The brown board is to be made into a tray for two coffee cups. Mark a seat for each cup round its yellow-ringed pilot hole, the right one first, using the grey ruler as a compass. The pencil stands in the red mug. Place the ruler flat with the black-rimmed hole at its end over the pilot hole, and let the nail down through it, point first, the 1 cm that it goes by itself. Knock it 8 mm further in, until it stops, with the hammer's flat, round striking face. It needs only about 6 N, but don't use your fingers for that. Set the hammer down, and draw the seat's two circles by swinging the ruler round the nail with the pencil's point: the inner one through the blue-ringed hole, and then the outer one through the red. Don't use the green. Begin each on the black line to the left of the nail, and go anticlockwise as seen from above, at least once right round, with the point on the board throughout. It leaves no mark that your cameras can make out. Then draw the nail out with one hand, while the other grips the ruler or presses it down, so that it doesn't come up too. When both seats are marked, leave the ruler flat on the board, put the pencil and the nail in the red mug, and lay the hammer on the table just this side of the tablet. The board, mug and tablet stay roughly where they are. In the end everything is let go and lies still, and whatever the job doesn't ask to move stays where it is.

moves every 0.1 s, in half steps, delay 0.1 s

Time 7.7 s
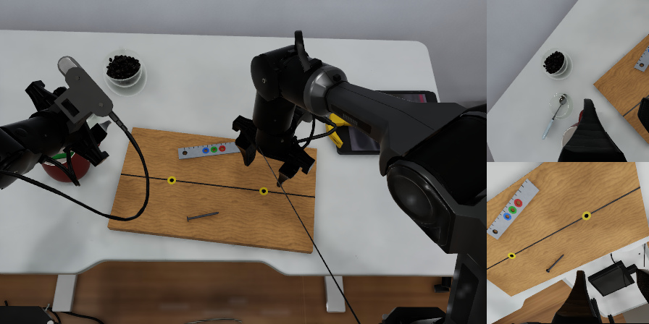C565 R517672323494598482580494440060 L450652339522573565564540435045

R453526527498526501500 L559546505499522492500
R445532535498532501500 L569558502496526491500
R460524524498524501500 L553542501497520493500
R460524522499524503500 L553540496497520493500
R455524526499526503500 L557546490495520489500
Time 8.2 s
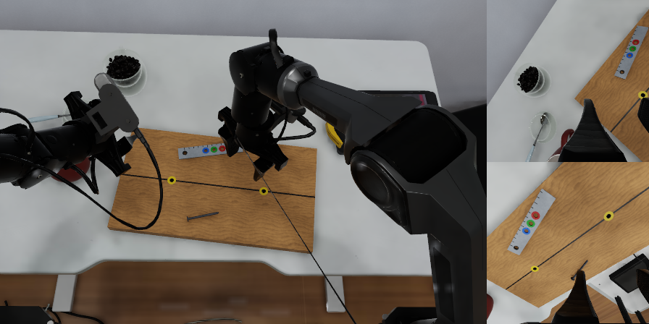C565 R510677328491598483570494429060 L459661339532574560556536426045

R445530533500530504500 L566558486493524488500
R460522522499522503500 L552542488495518489500
R459524520499524503500 L551540482494518487500
R454526525498526505500 L555544476492520486500
R446530532498530505500 L561556469489522485500
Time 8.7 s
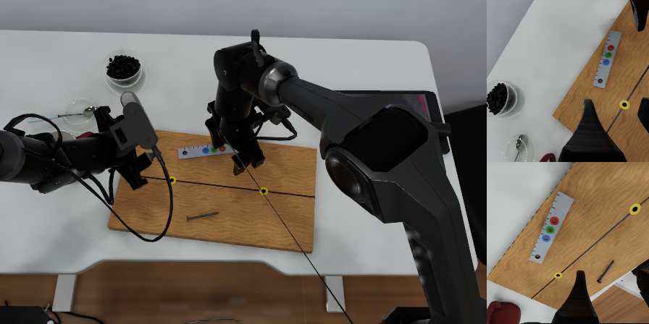C565 R501683335486598486555496417060 L469672335545574550547528416045

R460522522498522505500 L549540476493518488500
R461522521500522504500 L546540471492516486500
R456524524498526505500 L549542463491516484500
R448528532499530507500 L556552453487520481500
R459522520498522505500 L543538464490516487500
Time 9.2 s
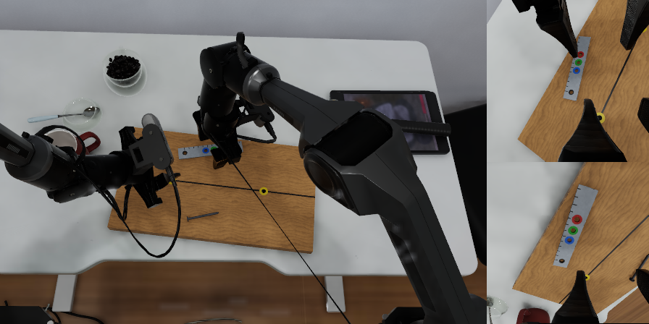C565 R494688340482598489542498409060 L477681329555573540539519410045

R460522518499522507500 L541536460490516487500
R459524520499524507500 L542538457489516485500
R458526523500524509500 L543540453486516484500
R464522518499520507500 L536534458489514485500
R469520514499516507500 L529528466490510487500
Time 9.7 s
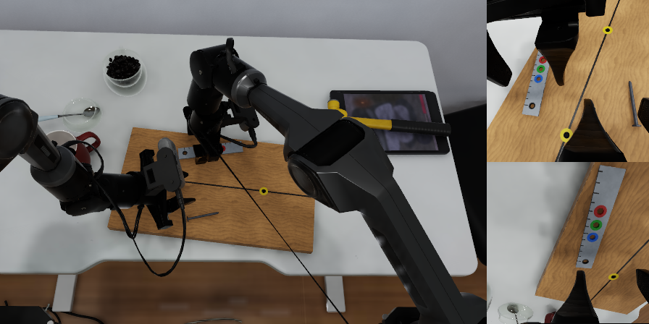C565 R486694345476597492527499404060 L485690320565571527530509405045

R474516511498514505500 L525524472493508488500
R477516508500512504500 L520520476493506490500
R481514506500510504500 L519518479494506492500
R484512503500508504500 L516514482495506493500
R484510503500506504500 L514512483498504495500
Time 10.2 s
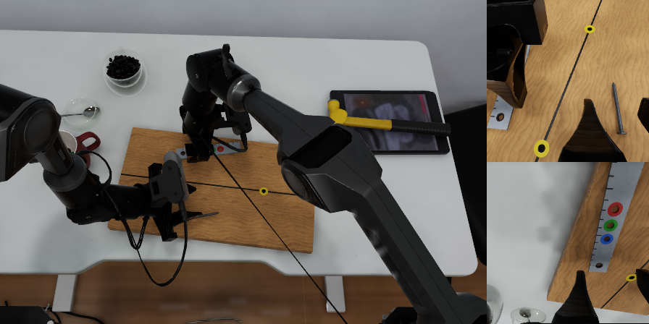C565 R482698347473596494518499402060 L488696315570569520526502403045

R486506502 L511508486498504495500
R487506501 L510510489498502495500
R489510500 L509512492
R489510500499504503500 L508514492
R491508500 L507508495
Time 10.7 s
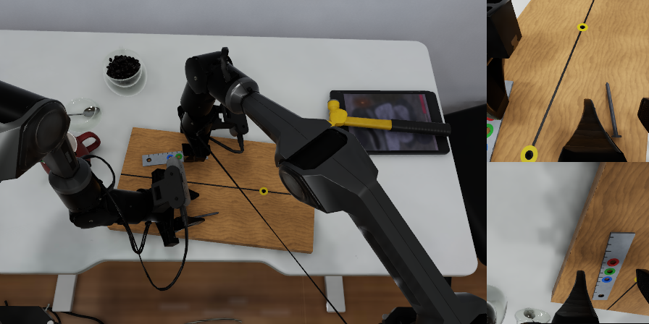C565 R481699349472596496517500401060 L489698313571568518524500403045

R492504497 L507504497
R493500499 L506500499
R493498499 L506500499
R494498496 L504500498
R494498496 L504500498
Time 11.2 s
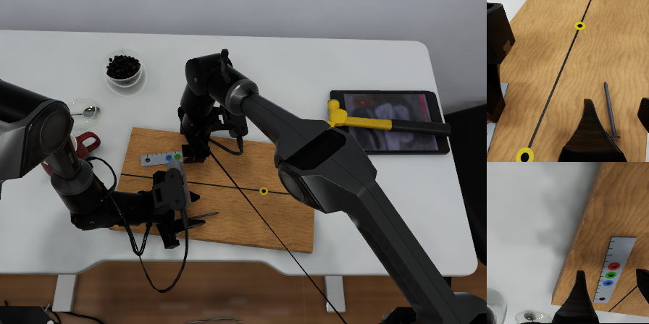C565 R481700349472596496516500401060 L489698313571568518524500403045

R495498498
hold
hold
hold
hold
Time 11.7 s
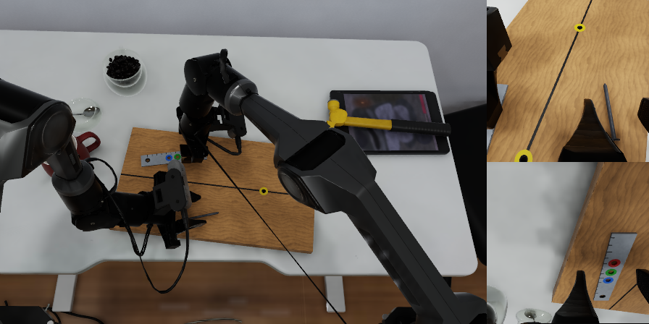C565 R480700348471596496515500401060 L490698313572567518524500403045

hold
R500502496499500498500 L500506500
R499502492 L499510498
R499510487500500496485 L499518498500502500485
R499516487500500496485 L497522499500502500485
R501516488499502494492 L498518501500500500493
R504516494 L496516502
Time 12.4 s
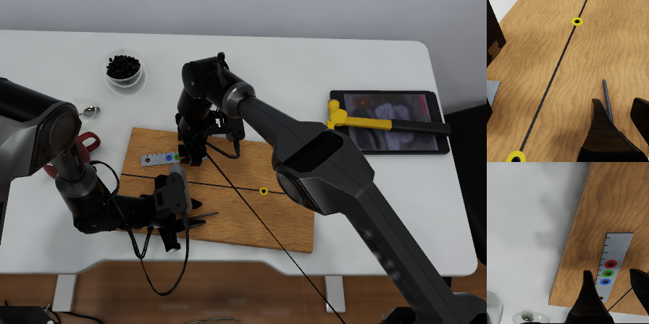C565 R479701346472596495514499401046 L490701312572568517523500403031

R507520495 L497512503
R509522500 L498512505
R507520501 L498512505
R509520500 L498510505
R509518500 L498508505
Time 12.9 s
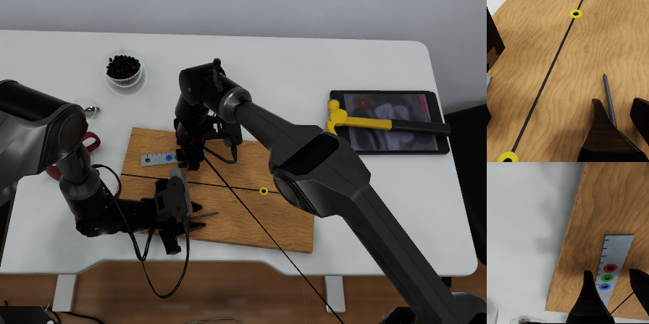C565 R479704345472596495514498401045 L490704311572568517523499403031

R507512501 L498504505
R505506502 L496502506
R505504502 L495502504
R505504502 L495502504
R505502502 L495502504
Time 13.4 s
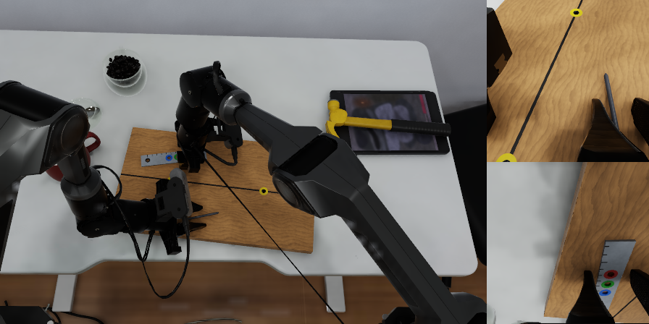C565 R479705345473596495513498401045 L490705311572567517523500403031

R503502503 L497502503
R503502503
R504502500
hold
hold
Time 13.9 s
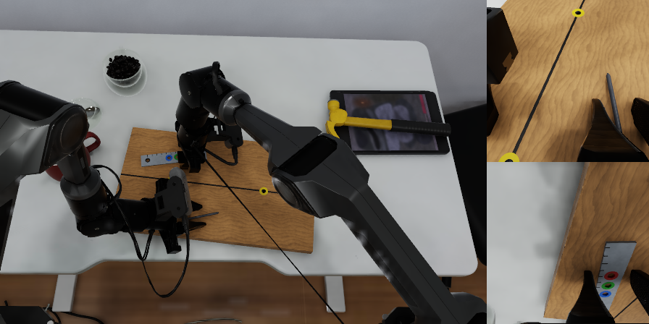C565 R479706345473596495514499401045 L490705312572567517523500403031

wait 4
R502502499
hold
L499502498
hold
hold
R501502502500500500460 L499502498500500500469
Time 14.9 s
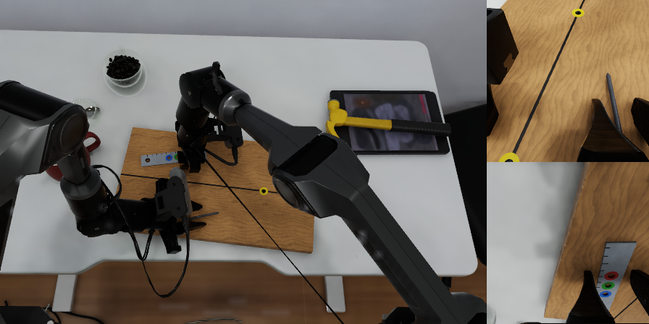C565 R479706345473596495514499401045 L490705312572567517523500403031

R501502502500500500460 L499502498500500500469
R500502500500500500470 L497502499500500500484
R501502502500500500476 L498504501
R500502500500500500476 L498504501
R500502500500500500476
R500498500 L498496501
R500494500 L498490501
R505488496500492500490 L487476495500496500498
R509482492500486500490 L475460493500490500498
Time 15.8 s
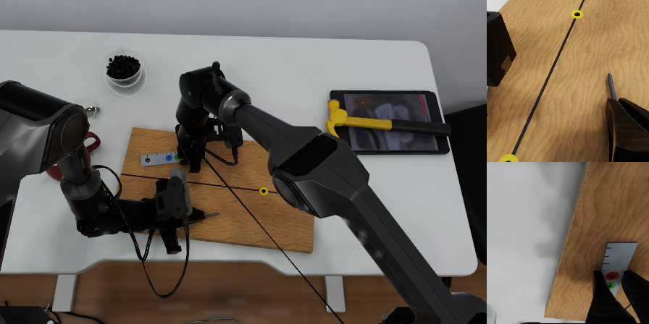C565 R479706346473596495514499401025 L490705312572567517523500403003

R518480486501476497490 L457446486500482500498
R521480482501468497490 L446436482501476497498
R516480486501474497490 L459444487505480496498
R516478486501468497490 L463450490506478504498
R517476484503462497490 L459452492507474512498
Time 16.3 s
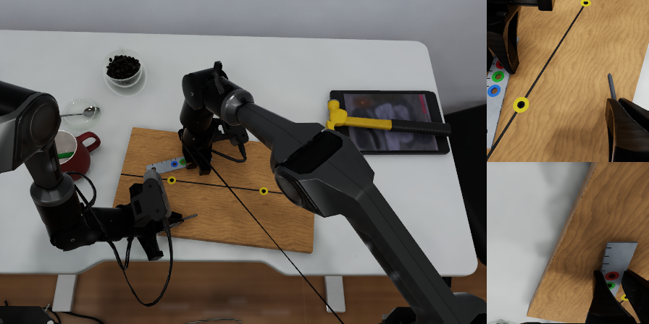C565 R483705343476597492530499405025 L479699308567571524536498407003

R519474483504454494490 L464460494505474522498
R519472483506450493490 L474468496501476528498
R517472484506450493490 L486476498496474530498
R513472481506448493490 L487480495491468528498
R513472479508448492490 L488482492486462522498
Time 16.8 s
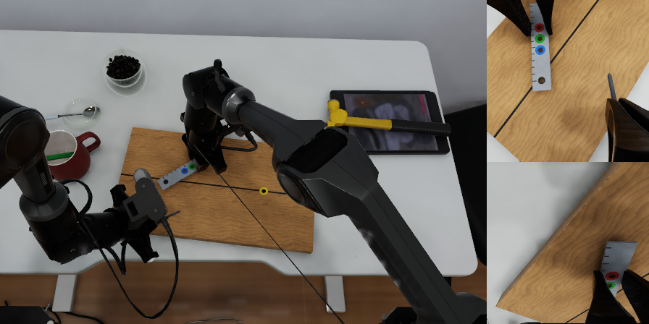C565 R487703341483598488557499418025 L472694308546582535551507414003

R513472479508448492490 L488484492484458518498
R512474477508448494490 L490484493483456512498
R513474479507448495490 L493484494484456507498
R511476480507448497490 L498480501485454500498
R511478484508450499490 L501480502483454496498
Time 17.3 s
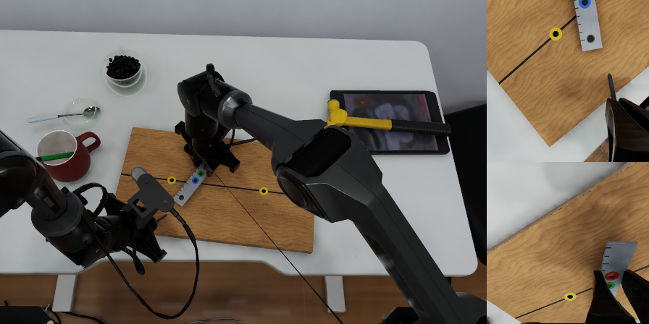C565 R492701336494599487584498446025 L468693305521592532575506434003

R510480487508448499490 L503482501484454494498
R506482489507448501490 L503482501483454492498
R504482489507448501490 L504482500483454492498
R506482489505448502490 L504482500483456490498
R504484489505448502490 L506482499482456488498
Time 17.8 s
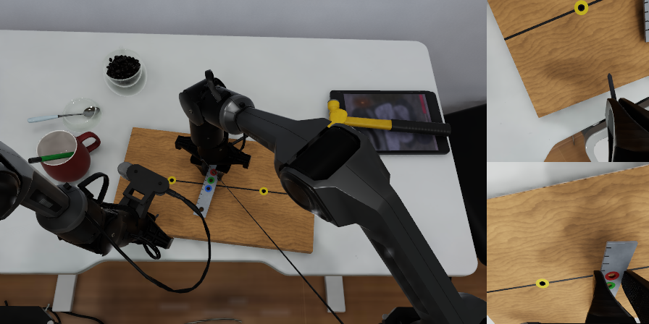C565 R495701333499599487597498474025 L466692304513596525591498458003

R504486489503448503490 L505484502484456488498
R502486490503448503490 L503484503484456488498
R501484493503448503490 L502484505483454486498
R499484494505448502490 L502482505483456486498
R499484494505448502490 L504482505483456486498
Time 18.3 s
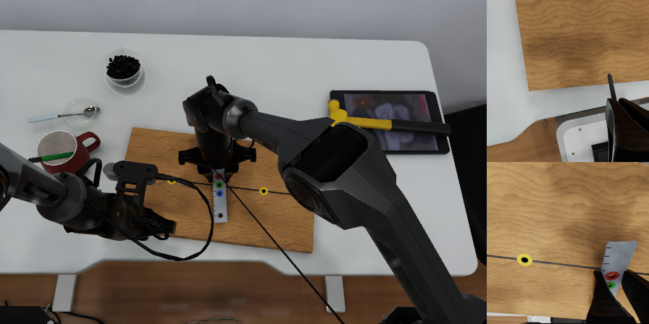C565 R498701331503599487599498513025 L465692303513598513599488491003

R498486495503448503490 L504484505483456486498
R496486495503448503490 L504484505482456484498
R495486498503448503490 L504484505482456484498
R493484499503448503490 L504484505484458483498
R491486500503446503490 L504484505484458483498
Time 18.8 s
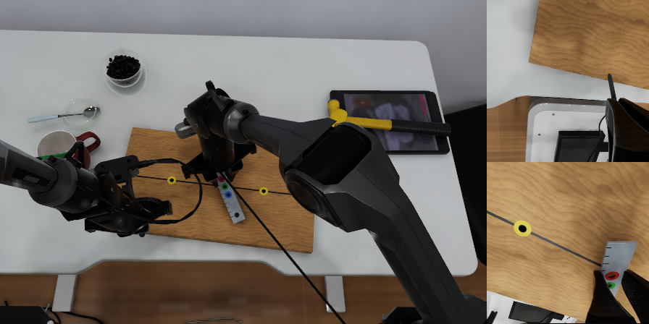C565 R500701330507599488589499546025 L464691302518598503595482525003

R491486500503446503490 L504484505484460483498
R491488500503448501490 L504484505484460483498
R489488500503448501490 L504484505482460484498
R489492500501448497490 L502484505482460484498
R491496500498448496490 L502486505481458482498
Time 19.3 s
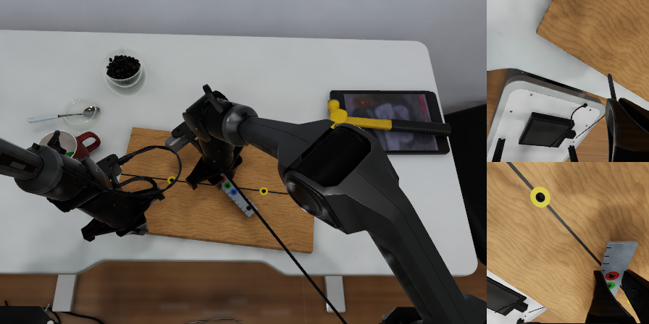C565 R500701330511599490567500574025 L464690302528596495582479554003

R492500501497450493490 L503486503481458482498
R495504498495450489490 L503488503479458483498
R497508497494450487490 L503490501479460483498
R497508497494450487490 L502492499478460484498
R496506495495454489490 L502492499478460484498
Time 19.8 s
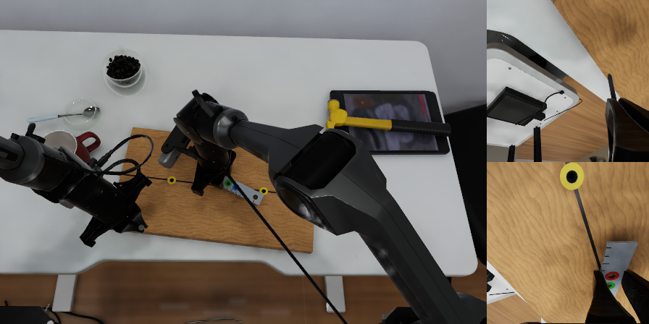C565 R499704331518598492541500591025 L464689302540591491562480576003

R496502495497458488490 L501494497478458484498
R495498498499470492490 L501494497478458484498
R496496500500478496490 L502494495477458482498
R496494500499488498490 L500494491477460482498
R494494501500494500490 L500494489475460483498
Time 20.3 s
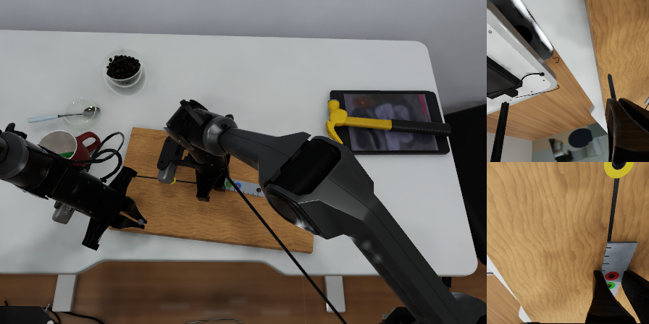C565 R500706330526596495519501598025 L463688303554584492533488594003

R493492499 L500494489478464484498
R493492499 L502494490478466486498
R493492499 L502494490486478489498
R493492499 L502494490490488493498
R495494498 L504496489495496498498
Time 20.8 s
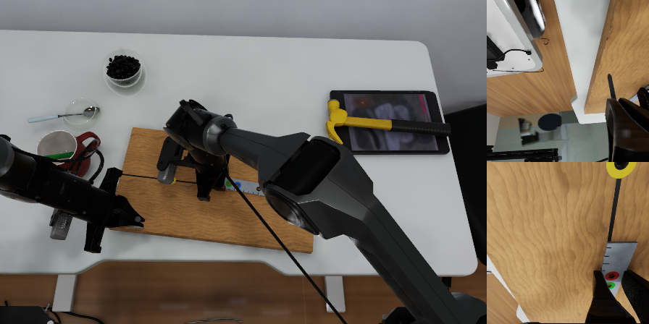C565 R499705331526596495518500598025 L463688303562578495513496599003

R497494499 L504496489
R500496500 L504498489
R500496500 L504498489
R498496501 L503496492
L502496495
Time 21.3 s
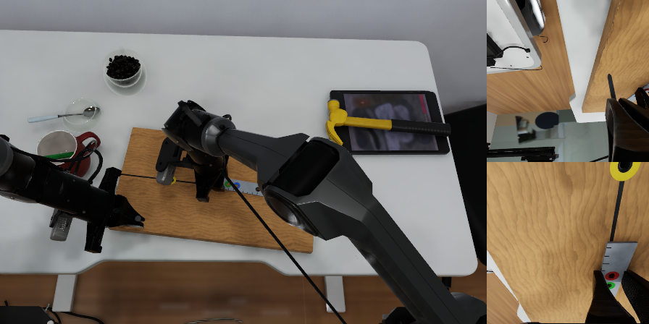C565 R499705330526596495517501598025 L463688303563578495511497599003

L503498497
hold
hold
hold
hold
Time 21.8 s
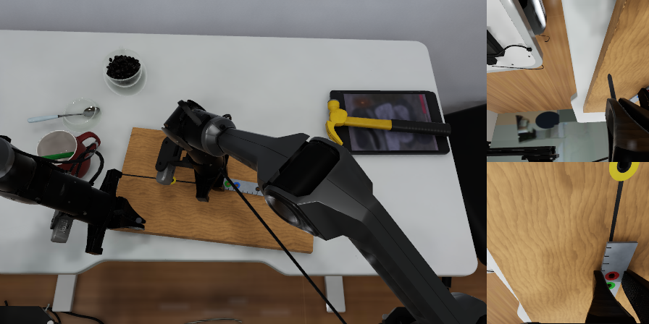C565 R499705330526596495517500598025 L463687302563578495511498599003

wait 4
L498498501499498498498
L498498501497494497498
L498498501497494497498
hold
hold
L496502502
hold
hold
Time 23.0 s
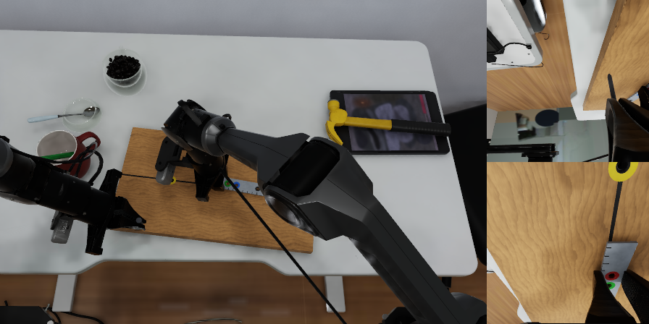C565 R499705330526596495517500598025 L463687302564577494511498599003

hold
hold
hold
hold
hold
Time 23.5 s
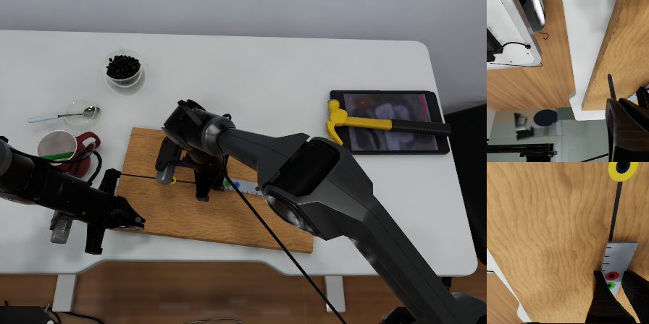C565 R499705330526596495517500598025 L463687302564577495509499600003

R504502500
R506502499
R513504499
R518508496
R519510498
R518508501
R517508504
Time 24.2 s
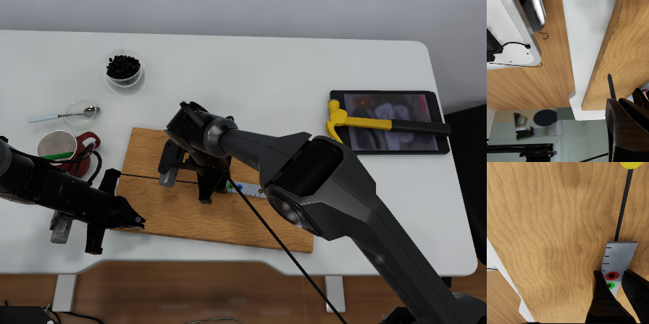C565 R501705329526596494517501599025 L463687302564577495509499600003

R513506505
R510506507
R510504507
R509504505
R509504505
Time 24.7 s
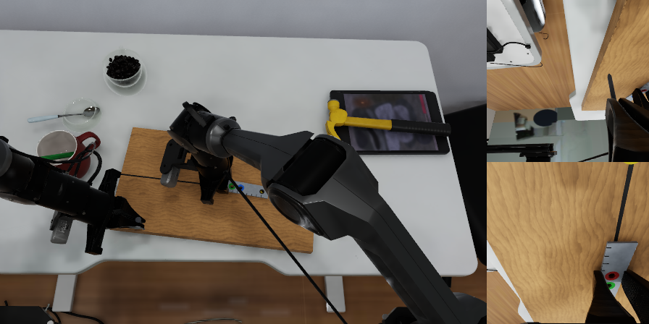C565 R501705329526596495517501598025 L463687302564577495509499600003

R507504506
R504502505
R503502501
hold
hold
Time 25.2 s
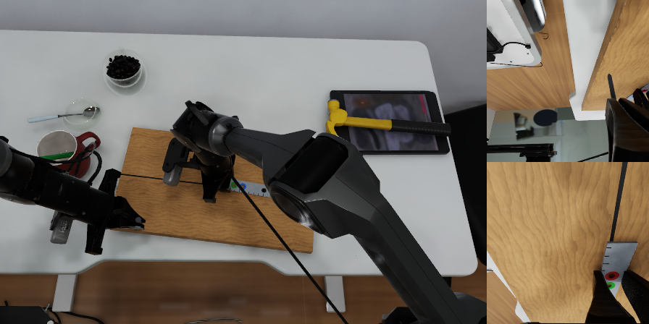C565 R502706330526596495518500598025 L463687302564577495509499600003

hold
hold
R499500498500498500521
R499500498500498500521
R499500498500500500516
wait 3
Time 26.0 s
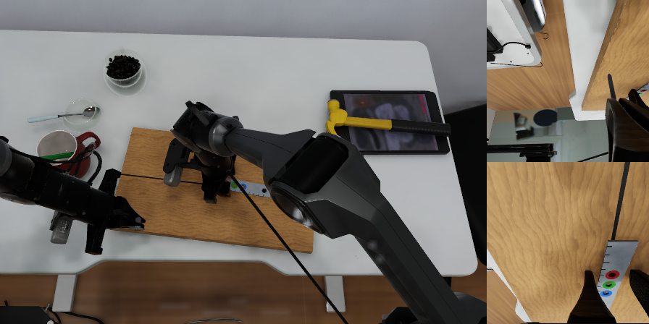C565 R502705330526596495517501598044 L463687302564577495509499600003

hold
R500494500
R500486500
R513472510498500501500 L511500506500502500498
R525462517497498503500 L520500511500504500498
R548458529494498507500 L539502518501508502498
R564460537492500508500 L556502528503512501498
R559468535493500510500 L554502529503512503498
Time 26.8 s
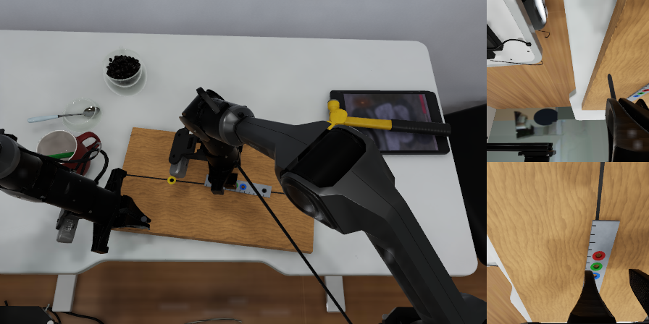C565 R507700333524597495516502599044 L467688303564577493510501599003

R559474535494500511500 L560502532503512503498
R559476535497498512500 L567504534502510505498
R561476539498498514500 L573504536502510505498
R564476542498498516500 L575504537504508505498
R566474545500498515500 L576504539504506505498
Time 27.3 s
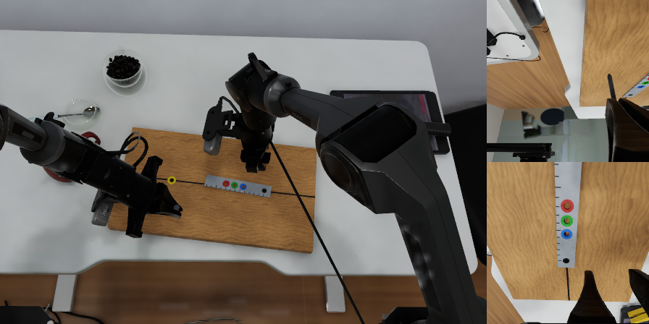C565 R520694341518598491515506599044 L481688309563577489516501599003

R565476543502498514500 L576504539504504505498
R565476543505498515500 L577504540
R565474543505498515500 L579502541503498503498
R564476542506496515500 L577502540
R559476540507496512500 L579502541505494502498
